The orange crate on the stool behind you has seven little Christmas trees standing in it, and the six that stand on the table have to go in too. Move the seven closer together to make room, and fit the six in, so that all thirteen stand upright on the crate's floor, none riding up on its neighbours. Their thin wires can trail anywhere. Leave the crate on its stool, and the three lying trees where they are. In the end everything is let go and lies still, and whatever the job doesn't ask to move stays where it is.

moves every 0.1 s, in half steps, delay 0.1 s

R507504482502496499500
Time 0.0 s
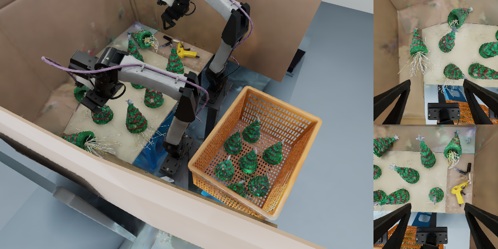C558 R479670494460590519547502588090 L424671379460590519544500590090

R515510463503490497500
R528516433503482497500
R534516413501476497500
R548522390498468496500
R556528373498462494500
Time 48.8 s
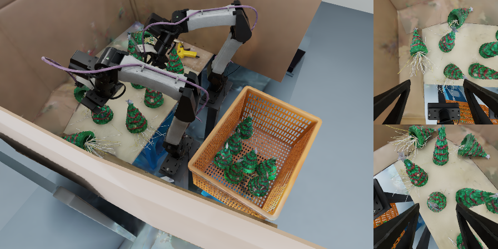C558 R456689438446579470453502588062 L423671379460590519544500590090

hold
hold
hold
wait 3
R488518498500502504500
R477536497500502509500
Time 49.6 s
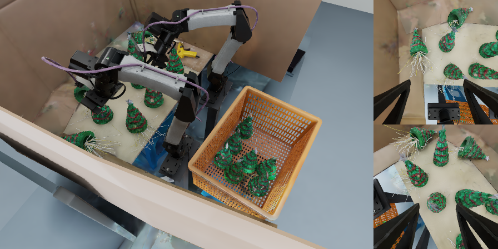C558 R456689438445578469453501588062 L423671379460590519544500590090

R477570497501502508500
R485600496
R493600499502502499500
R497590499501502497500
R500570500500502496500
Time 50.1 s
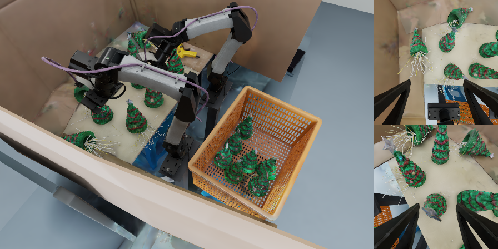C558 R454703438444577469453500588062 L423671379460590519544500590090

R506560499501502493500
R506544499501502493490
R506536499501502493490
R506530499501502493494
R509532500500502491500
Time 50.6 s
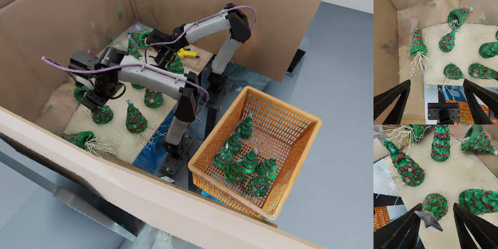C558 R454706438443576469453500588052 L423671379460590519544500590090

R511532500500502491500
R511532500500502491500
R511528500500502491460
R506516499502502495460
R502510504503504497467
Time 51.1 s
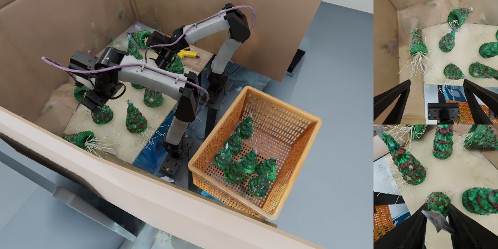C558 R455709437445578469452502588032 L423671379460590519544500590090

R502510506503502497469
R502510506503502497469
R504510505503502497469
R511498504501502493490
R517490504502502488490
R521458504503502488490
R523428503503500486490
